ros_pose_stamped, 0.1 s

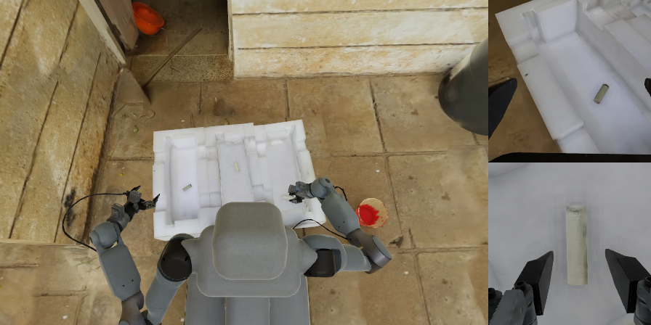R 334 -248 101, 7 33 -94, 97 -22 -1, 46. L 299 463 372, 76 -28 -59, -37 -93 -4, 101. Camera -15 10 1568, 36 1 -93, 1 -100 0
right_pose: {position: {x: 0.3335, y: -0.2483, z: 0.1007}, orientation: {x: -0.771, y: -0.613, z: -0.134, w: 0.110}}
right_gripper: {position: 0.0464}
left_pose: {position: {x: 0.2988, y: 0.4631, z: 0.3721}, orientation: {x: 0.874, y: -0.177, z: 0.447, w: 0.069}}
left_gripper: {position: 0.1014}

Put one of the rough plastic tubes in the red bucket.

right_pose: {position: {x: 0.3337, y: -0.2473, z: 0.0963}, orientation: {x: -0.771, y: -0.613, z: -0.134, w: 0.109}}
right_gripper: {position: 0.0461}
